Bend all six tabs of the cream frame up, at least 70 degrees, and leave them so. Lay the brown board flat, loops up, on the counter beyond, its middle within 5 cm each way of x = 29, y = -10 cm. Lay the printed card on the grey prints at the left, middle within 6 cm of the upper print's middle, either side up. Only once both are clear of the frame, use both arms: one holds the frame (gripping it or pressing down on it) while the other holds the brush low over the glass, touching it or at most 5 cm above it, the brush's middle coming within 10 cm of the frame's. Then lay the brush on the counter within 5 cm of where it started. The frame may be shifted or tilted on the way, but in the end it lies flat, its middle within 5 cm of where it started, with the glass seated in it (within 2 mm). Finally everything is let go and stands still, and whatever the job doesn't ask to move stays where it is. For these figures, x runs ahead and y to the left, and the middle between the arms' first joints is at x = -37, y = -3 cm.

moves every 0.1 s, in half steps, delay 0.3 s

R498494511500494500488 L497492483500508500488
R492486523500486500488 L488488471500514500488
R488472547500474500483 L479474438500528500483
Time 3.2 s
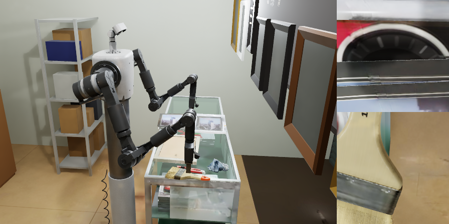C520 R524700583499600499490499400080e457680582 L545705797494600501488501401080e480683806

R484462564500464500487 L472462412499540502487
R482454582501452498483 L468452382497552501483
R479450594501444498486e526480500 L464448366498560499486
R480456599501442498482e529478503 L461454356498562499482
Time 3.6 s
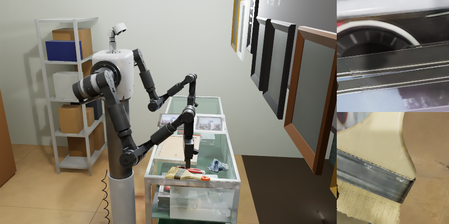C520 R522696589499600499505499400061e459679583 L542700787495600502473501404061e482682802

R480464595500442500486 L461460356498562499487
R476474597500442500483 L461470359498562499483
R477478600501442498487 L460476361497562501486
R477480600501442498482e530478520 L460476361497562501482e529464452
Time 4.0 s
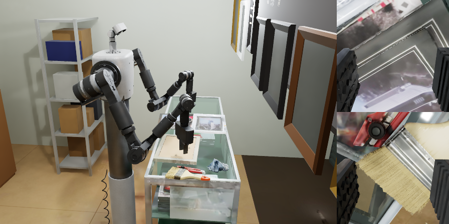C520 R518688609499600499545500410038e464676584 L535690759497600502435500424038e486678790

R477480600500444500486e534472520 L462476362498560499487e539456456
R477480595498444499483 L466476367499560497484
R478480598500442500487 L465476364499562497487
R480482588502450501500 L467478380498554499500
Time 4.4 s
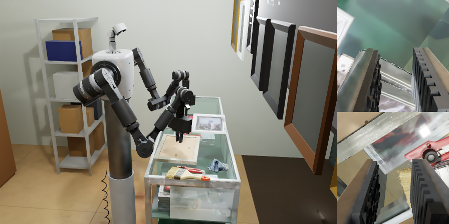C520 R513683629500600499578500438016e470672590 L527685729498600501408498462015e491672777

R481484576503458499500 L472480397498544499500e532442456
R486490553501470498500e524476511 L480486429500530500500e533452476
R488492536500480500500e522476500 L492490458502520497500
R495496511499492502500 L496496481501510498500
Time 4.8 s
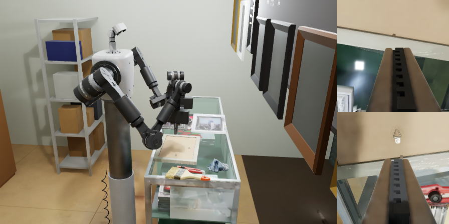C520 R509680648500600499596500472000e476667597 L520680703499600499400499503000e496662766

hold
L501502503
L499504504
L499504504
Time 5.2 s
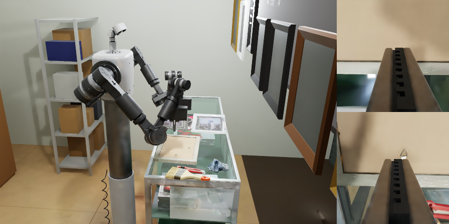C520 R508679654500600499599500484000e479664599 L518678694501600499401501516000e500656762

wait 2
R491510503500500500514 L509514501
R482522509500500500514 L519526501
R462546518500500500521 L538550504501498503500
R446564524500500500514 L552570505
R430580530500500500516e448544487 L565588510502498504500e518498534
R420590533500502500512e442544486 L574600511e517494528
